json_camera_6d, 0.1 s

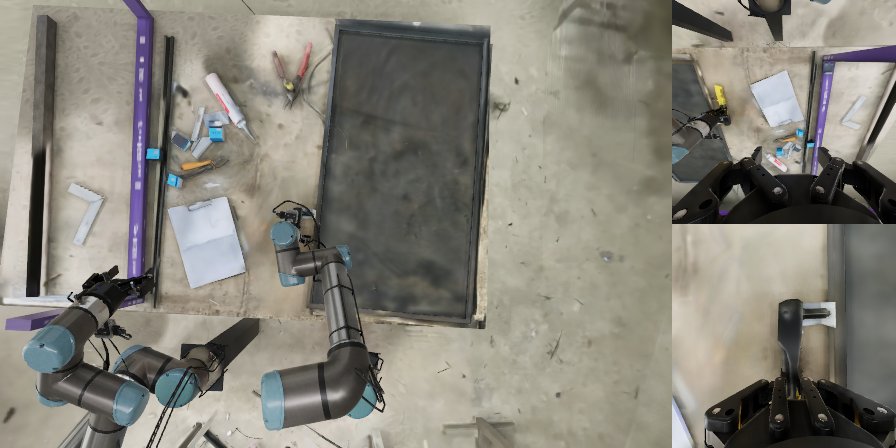R -155 55 1372, 0 10 100, 99 12 -1, 19. L -527 120 964, 2 -39 92, -100 -6 0, 88. Camera 1393, 0 -9 -100
{"right": {"position": [-0.155, 0.055, 1.372], "rotation": [0.119, -0.988, 0.096, 0.993, 0.118, -0.011], "gripper": 0.019}, "left": {"position": [-0.527, 0.120, 0.964], "rotation": [-0.060, 0.919, 0.389, -0.998, -0.065, -0.001], "gripper": 0.088}}

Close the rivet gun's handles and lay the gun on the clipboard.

{"right": {"position": [-0.164, 0.051, 1.324], "rotation": [0.118, -0.989, 0.090, 0.993, 0.118, -0.010], "gripper": 0.000}, "left": {"position": [-0.527, 0.120, 0.964], "rotation": [-0.060, 0.919, 0.389, -0.998, -0.065, -0.001], "gripper": 0.088}}
